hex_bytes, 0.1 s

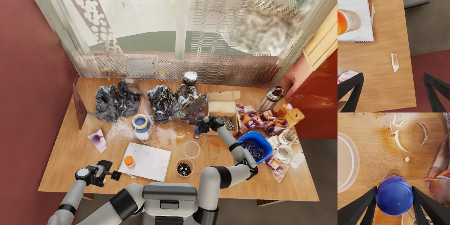R 193 1189 579, -35 94 -1, 2 1 100, 51. L -361 1099 250, 0 100 0, -24 0 -97, 88. Camera 1335, 0 86 52, 100 1 0

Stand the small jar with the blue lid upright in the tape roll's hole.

80080080080080080095D800800800800800800000
